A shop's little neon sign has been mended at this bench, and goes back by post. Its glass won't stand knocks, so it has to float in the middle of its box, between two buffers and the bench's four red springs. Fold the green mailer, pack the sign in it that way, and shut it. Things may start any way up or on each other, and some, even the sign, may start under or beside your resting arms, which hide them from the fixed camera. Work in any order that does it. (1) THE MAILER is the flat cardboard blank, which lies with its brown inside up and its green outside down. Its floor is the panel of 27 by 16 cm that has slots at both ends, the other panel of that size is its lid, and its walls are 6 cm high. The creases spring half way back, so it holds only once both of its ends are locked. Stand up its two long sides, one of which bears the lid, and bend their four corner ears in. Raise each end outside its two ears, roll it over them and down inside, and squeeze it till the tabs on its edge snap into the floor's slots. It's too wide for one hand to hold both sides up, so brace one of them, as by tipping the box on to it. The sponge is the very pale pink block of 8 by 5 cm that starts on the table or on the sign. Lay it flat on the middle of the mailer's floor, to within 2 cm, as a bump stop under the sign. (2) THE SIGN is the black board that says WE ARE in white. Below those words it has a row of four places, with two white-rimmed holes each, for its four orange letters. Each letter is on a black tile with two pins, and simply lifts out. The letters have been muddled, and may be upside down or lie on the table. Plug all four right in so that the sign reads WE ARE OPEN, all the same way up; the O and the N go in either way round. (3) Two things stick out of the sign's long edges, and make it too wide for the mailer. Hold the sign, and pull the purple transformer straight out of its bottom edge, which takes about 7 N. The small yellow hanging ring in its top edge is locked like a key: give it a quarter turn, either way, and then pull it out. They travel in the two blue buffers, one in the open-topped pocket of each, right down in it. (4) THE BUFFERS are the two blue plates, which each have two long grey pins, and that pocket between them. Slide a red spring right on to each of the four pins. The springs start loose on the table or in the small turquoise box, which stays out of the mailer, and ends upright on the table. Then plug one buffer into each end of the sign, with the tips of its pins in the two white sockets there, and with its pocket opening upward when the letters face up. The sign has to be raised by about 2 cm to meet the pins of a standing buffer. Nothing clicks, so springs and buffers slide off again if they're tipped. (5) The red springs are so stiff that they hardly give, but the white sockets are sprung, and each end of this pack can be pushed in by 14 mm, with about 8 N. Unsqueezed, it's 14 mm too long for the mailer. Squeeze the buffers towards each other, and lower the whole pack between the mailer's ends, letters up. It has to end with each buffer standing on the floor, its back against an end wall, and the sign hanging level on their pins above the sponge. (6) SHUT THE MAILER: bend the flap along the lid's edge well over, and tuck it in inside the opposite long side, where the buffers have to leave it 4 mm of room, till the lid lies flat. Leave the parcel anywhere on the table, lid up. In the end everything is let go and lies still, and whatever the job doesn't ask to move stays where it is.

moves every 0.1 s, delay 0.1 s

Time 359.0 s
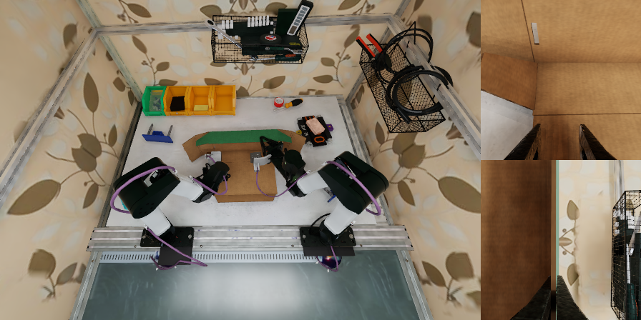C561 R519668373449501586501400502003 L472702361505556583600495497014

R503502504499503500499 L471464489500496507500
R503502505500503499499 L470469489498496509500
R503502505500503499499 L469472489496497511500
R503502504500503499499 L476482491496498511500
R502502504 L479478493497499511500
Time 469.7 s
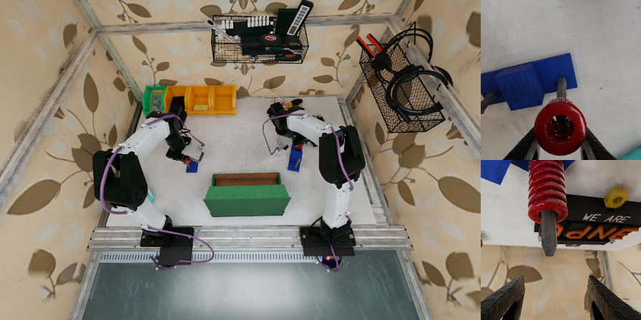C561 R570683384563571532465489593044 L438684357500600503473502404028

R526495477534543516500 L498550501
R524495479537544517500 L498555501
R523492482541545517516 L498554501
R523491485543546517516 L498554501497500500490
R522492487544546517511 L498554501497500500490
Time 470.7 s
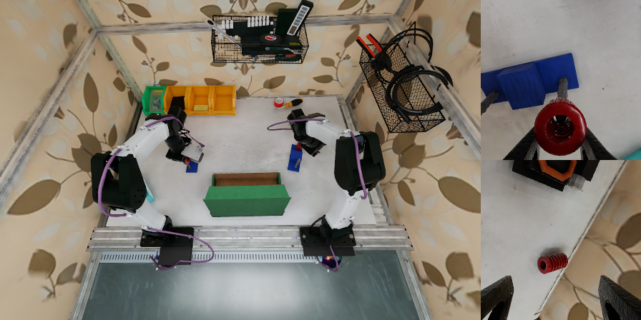C561 R589686370568571518560431540059 L438684357500600505473505404028

R521500489547545513500 L497554501496500501490
R520500490547545513500 L498554501496500500490
R520501491547545512500 L498554501496500500490
R520501491547546511500 L498554501496500500490
R520502491548546511500 L497554501496500501490
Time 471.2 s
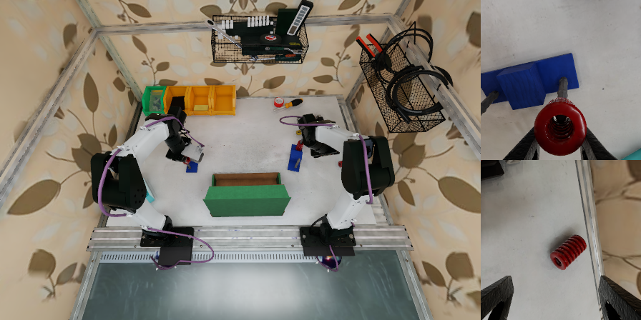C561 R598690365570571513571435472059 L438684357500600505473505404028

R520503491548546510500 L497554501496500501490
R520503491548545510500 L497554501496500501490
R520502492548545509500 L498554501496500501490
R517506494544540508500 L498554501496500500490
R514509497539535507500 L498554501496500500490
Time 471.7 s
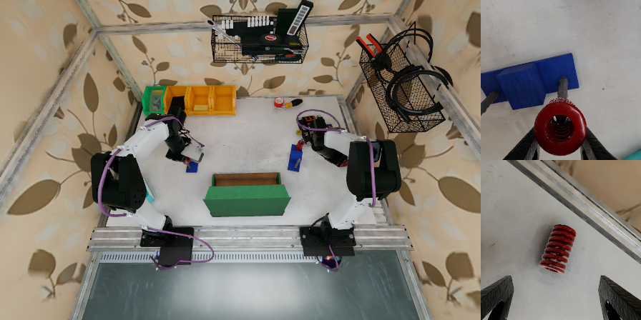C561 R607694359570570508543467416059 L438684357500600505473505404028

R508508500530525505500 L498554501496501500490
R504505502523518504500 L498554501496501501490
R501502503516510503500 L497554501496501501490
R499501501510505502500 L497554501496500501490
R499501500506503502500 L498554501496500501490
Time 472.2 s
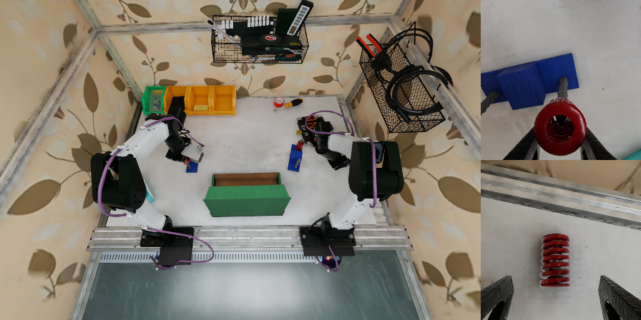C561 R611697359571570509519494402059 L438684357500600505473505404028

R498500499505501502500 L498554501496501501490
R498500499504501502500 L498554501496501501490
R498500499503500502500 L498554501496501500490
R498500499503500502500 L498554501496501500490
R498500499503500502500 L498554501496501500490
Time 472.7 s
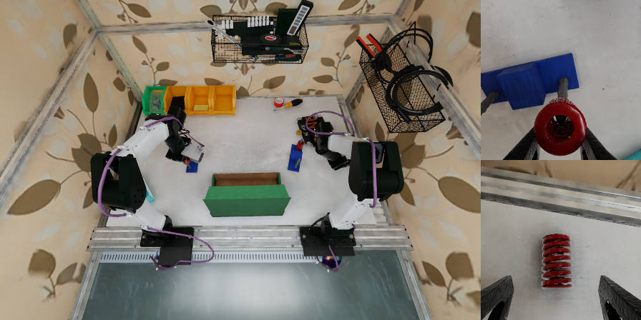C561 R611697359571570509517496402059 L438684357501600505473505404028

R498500499503500502500 L498554501496501501490
R498500499503500502500 L498554501496501501490
R498500498503500502500 L498554501496500501490
R498499499 L498554501496501501490
R498498500503500502500 L498554501496501501490
R497498500503500502500 L498554501496501501490
R498498500503500502500 L498554501496501501490
R500500500500500500500 L500500500500500500490
hold
L500501500
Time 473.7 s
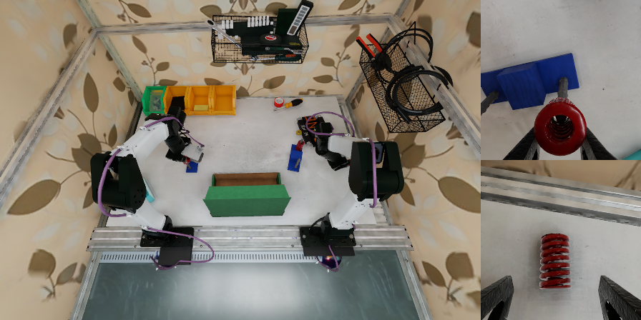C561 R611698359571570509517496401059 L438684357501600505473505404028

L499505498
L500504499
L500501500
L500500500500500500490
hold
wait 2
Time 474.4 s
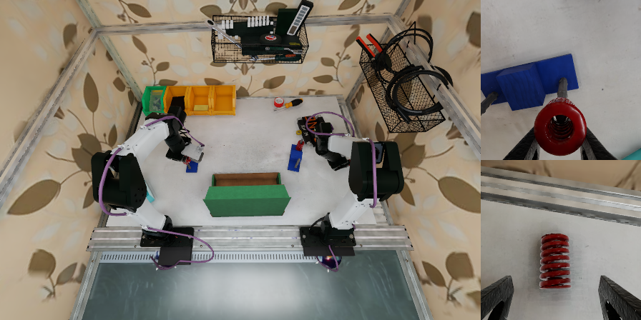C561 R611698359571570509517496401060 L438684357501600504473504404028

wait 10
R503508500501498501500
R505515501502497501500
R507520501502496501500
R505519503502495502500
R503516506502495502500
R502515507502496501500
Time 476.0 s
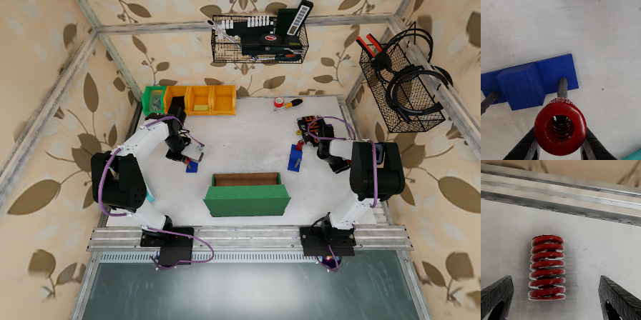C561 R613702358570570511518498402060 L438684357501600504473504404028

R501515506501497501500
R501515504
R502515503
R502514502
R501511501
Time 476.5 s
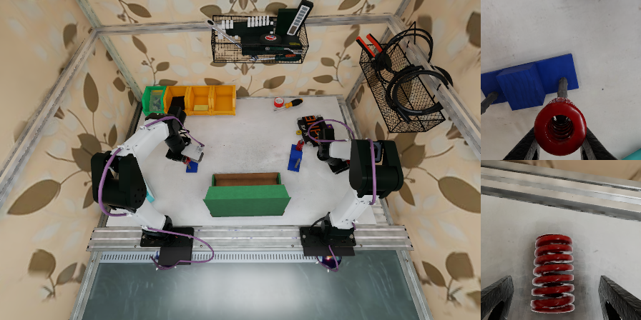C561 R614706359570570513519499402060 L438684357501600504473504404028

R499508501
R498506501
R498505500
R498505500
R498505500
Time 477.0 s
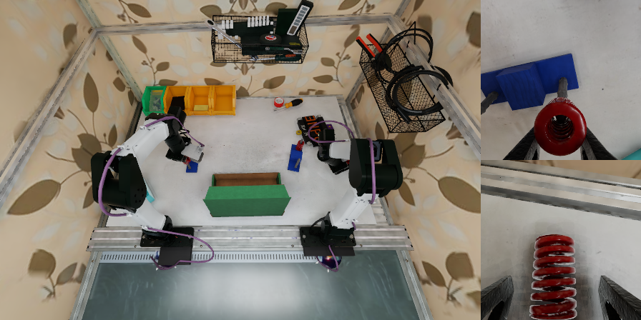C561 R615707360570570514520500402060 L438684357501600504473504404028

R498505500
R498506499
R499505499
R499505499
R499505499
R499504499
R499504499
R499504499
R499504499
R499504499
R499504499
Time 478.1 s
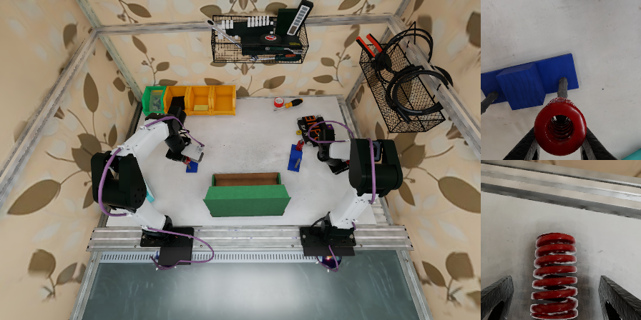C561 R615707360570570514520500402060 L438684357501600504473504404028

R499503499
hold
hold
hold
hold
R500500500500500500460
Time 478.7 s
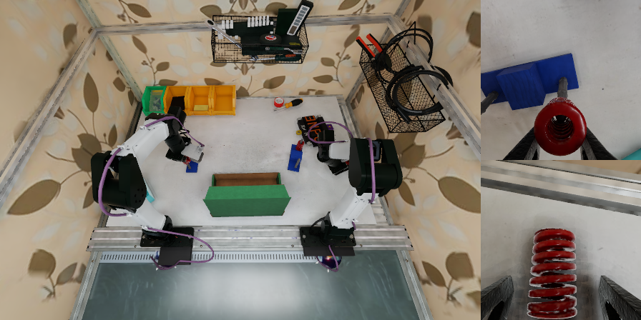C561 R614708359569571514521499402060 L438684357501600504473504404028

R500500500500500500460
R500500500500500500460
R500500500500500500472
R500500500500500500472
R500500500500500500472
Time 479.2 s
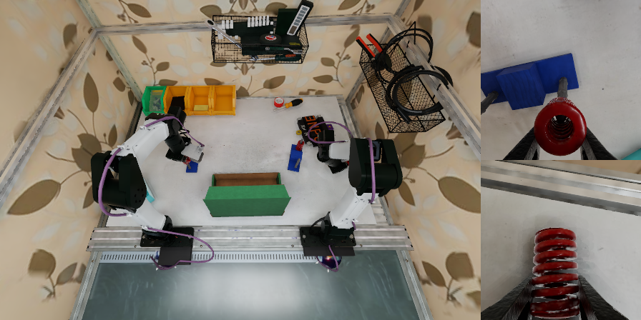C561 R614708359569571514521499402029 L438684357501600504473504404028

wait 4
R494482500499499504490
R489464499499499508490
R472454499498499523490
R457446501499499535490
R445447501499500544490
R437455492496501549490
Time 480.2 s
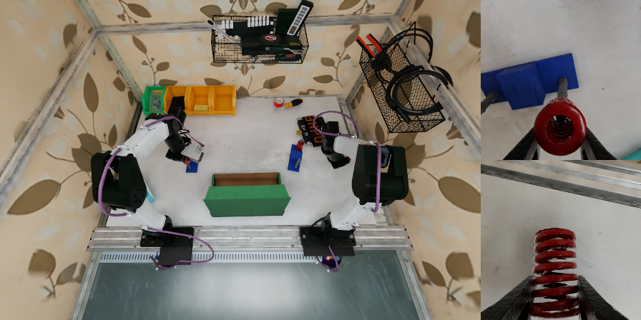C561 R607698361554583515524502403029 L438684357501600504473504404028

R433462483492503552490
R431463480490504554490
R429458482491506555490
R428454485491507556490
R427454486490508556490
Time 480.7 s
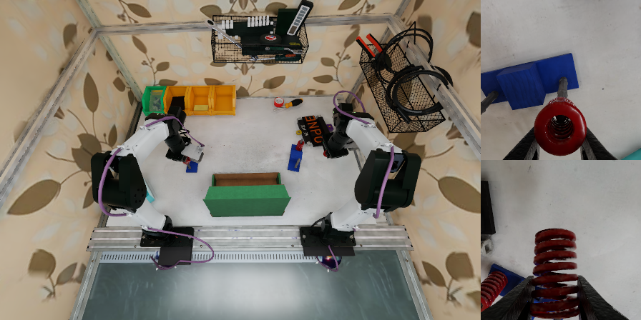C561 R587685361500599510518510402029 L438684357501600504473504404028

R427454486489509556490
R427454487488510556490
R427450488488511557490
R445470494491509543490
R462490499494507529490
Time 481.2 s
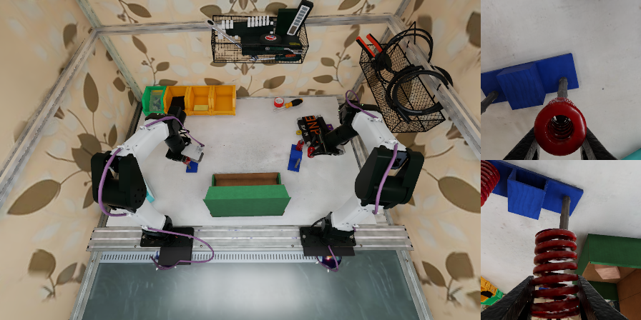C561 R565674358445584504505507400029 L438684357500600504473504404028

R478505500495505518490
R485512500496503512490
R489504502498503509490
R490496503500502507490
R491491502500502507490
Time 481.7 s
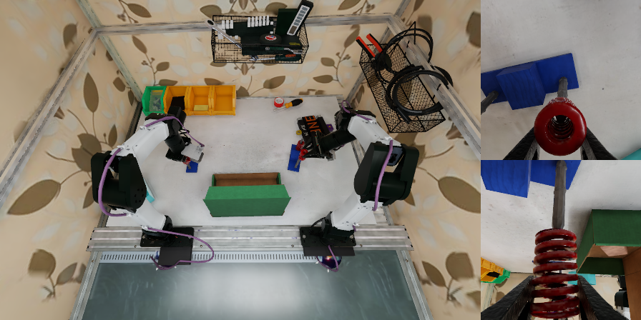C561 R560678357434575502500503400029 L438684357500600504473504404028

R491490500499502506490
R491490499498502506490
R491490499498502506490
R491490499498502506490
R492490499498502506490
R492490499498502506490
R492490499498502506490
R492490499498502506490
R491490499498502506490
R493491499499502506490
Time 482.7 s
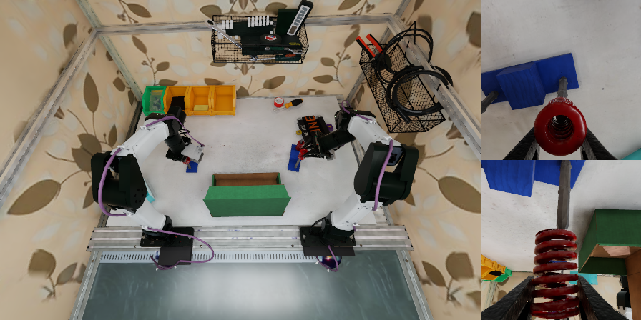C561 R560678358433574503499504400029 L438684357500600504473504404028

R494492499499501505490
R496493498499501503490
R496494498
R497494498
R497494498
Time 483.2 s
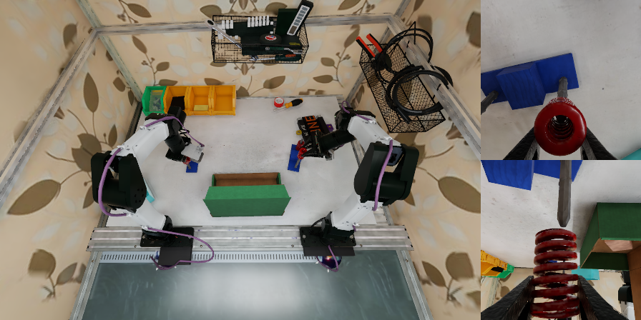C561 R559677358431572504498503400029 L438684357500600505473504404028

R497494498
R497494498
R497494498
R497494498
R497495498
R498495498
R498495498
R498495498
R497498497
R497501497499499502490
R497504496499498502490
R497506496499497501490
R497507496499497501490
R497506496
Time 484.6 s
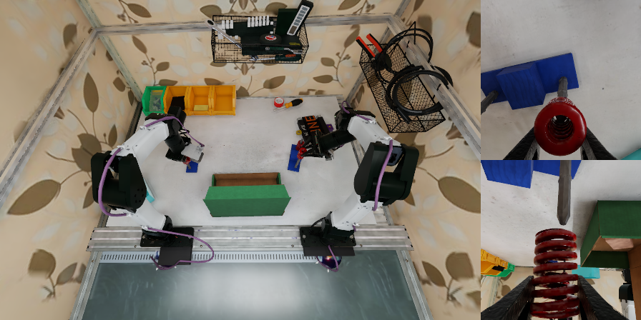C561 R559677358430572504498503400029 L438684357500600505473504404028

R497505496
R497504496
R497504496
R497504497
R497504497
R497504497
R497504497
R497504497
R497504497
R497504497
R498503497
R498502499
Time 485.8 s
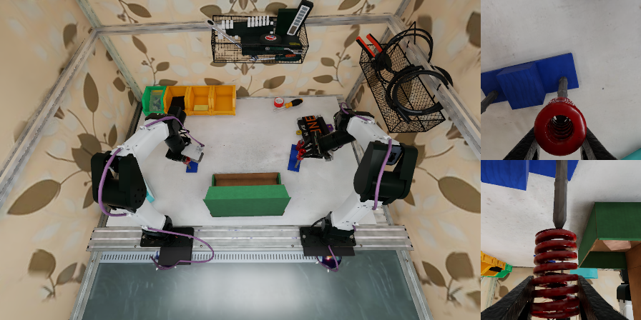C561 R558678357430572502499502400029 L438684357500600505473504404028

hold
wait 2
R501507500
R502513501
R502525501
R503532502
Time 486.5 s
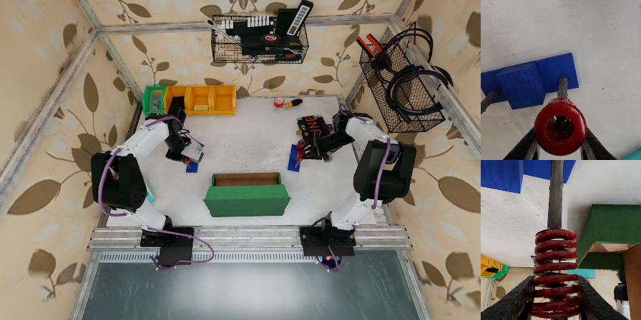C561 R558680357430571500501501400029 L438684357500600505473504404028

R503534503
R503531505
R503525506503502499490
R504516507504502499490
R504513506503502499490
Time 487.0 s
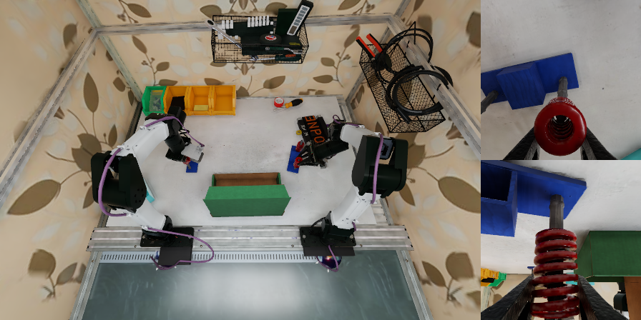C561 R557692356429571499501500400029 L438684357500600505473504404028

R504511507503502499490
R503511506
R503512504
R503511504
R503510504
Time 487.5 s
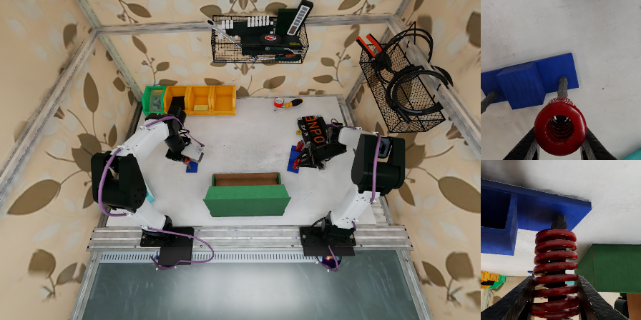C561 R558696356429571501501502400029 L438684357500600505473504404028

R503510504
R503507504
R504505504
R503502504
R503501504
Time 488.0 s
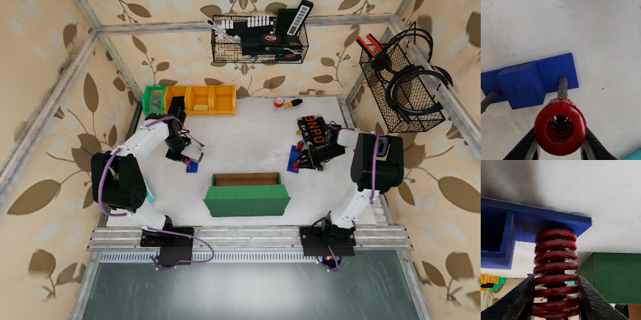C561 R557699356429571501501502400030 L438684357500600505473504404028

R503501504
R503501504
R504501504
R503501504
R503501504
R503501504
R503501504
R503501504
R503501504
R503501504
R503501504500501499516
R503501503500501499516
R503501503500501499515
R503500503
R503500503
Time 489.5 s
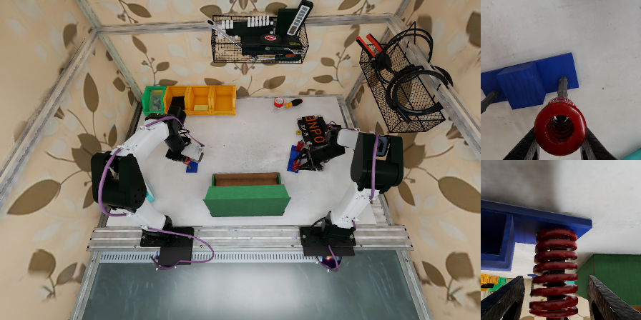C561 R558699356429571501501502400044 L438684357500600505473504404028

R502500502
R503500502
R502479502
R502458502
R502438502501500499500
R503421503504499499500
R504434500513491500500
R504455496520483500500
R505478494528474501500
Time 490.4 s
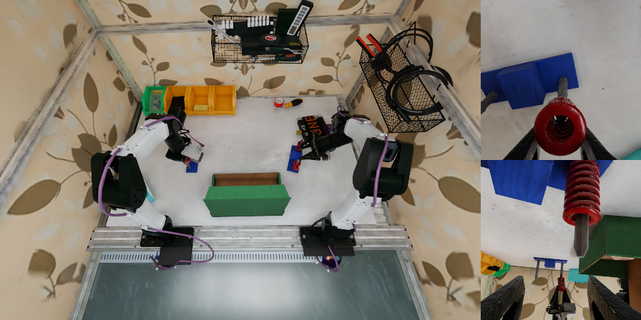C561 R558681360429571504504510401044 L438684357500600505473504404028

R506488497535469500500
R506490502542465500500
R506491505545463500500
R506493506547463499518
R506495507549463499518
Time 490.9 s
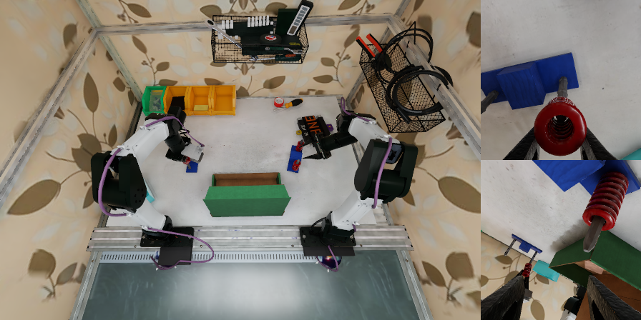C561 R560679359427568506536546419047 L438684357500600505473504404028

R507497508549463498512
R507499509550463498500
R506501509551464497500
R506501509552464497500
R506501509552465496500
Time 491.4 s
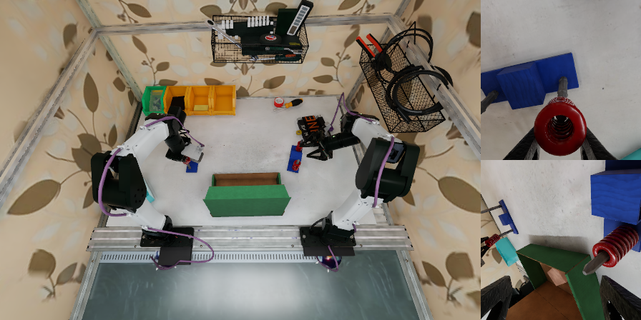C561 R562679361425565511560575474061 L438684357500600505473504404028

R506501508552465496500
R506502508552466495500
R506502508552466495500
R505502508553467494500
R505502509553468494500
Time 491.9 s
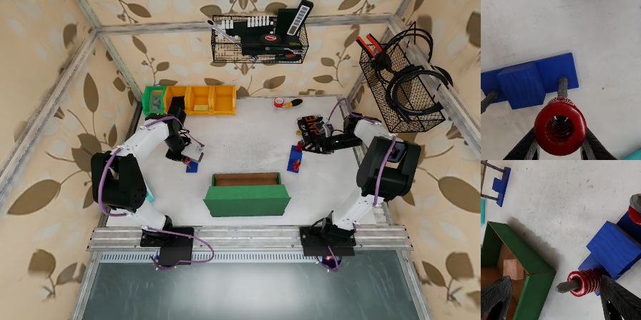C561 R564680364422561517562568541061 L438684357500600505473504404028

R505502508553468493500
R506502509553469493500
R505507508549472493500
R505513507545474494500
R503528505534481496500
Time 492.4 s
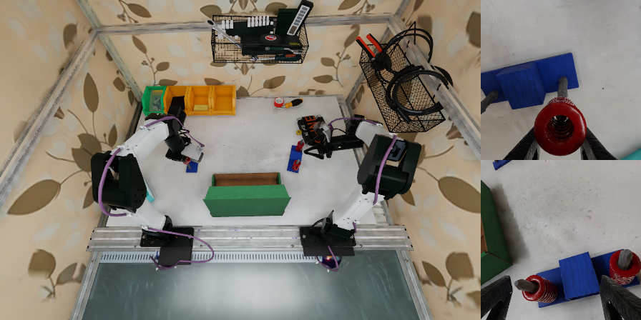C561 R566682366420556522542526587061 L438684357500600505473504404028

R502540505524487497500
R501537504516493499500
R502526506511496499500
R502510508510498499500
R502500507508499500500
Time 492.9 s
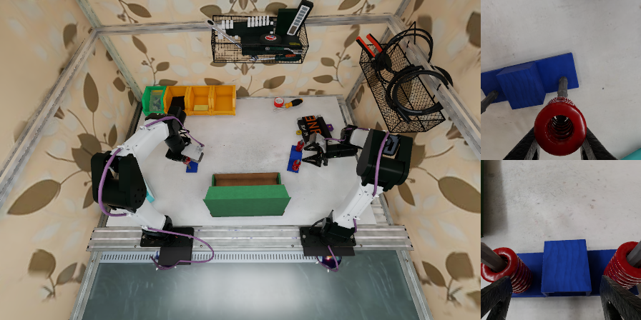C561 R567695366419554522530506595061 L438684357500600505473504404028

R501498504506499501500
R501497501503499501500
R500498500
R500498500
R500498500
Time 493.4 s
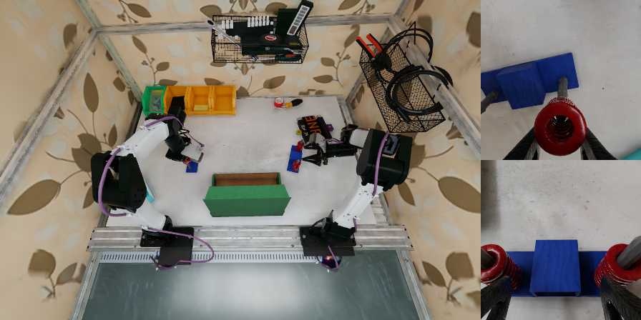C561 R567696368419554524529501596061 L438684357500600505473504404028

R500498500
R501498500
R501498500
hold
hold
hold
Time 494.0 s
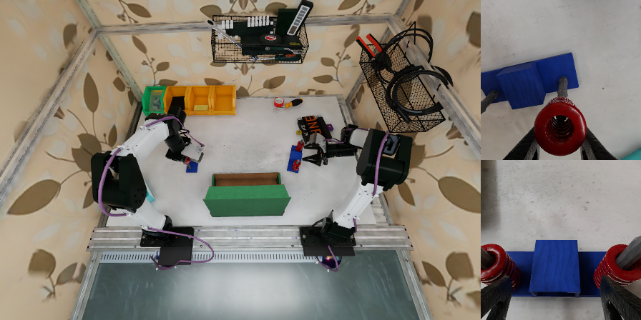C561 R567695368419554524529501596061 L438684357500600505473504404028

hold
hold
hold
hold
hold
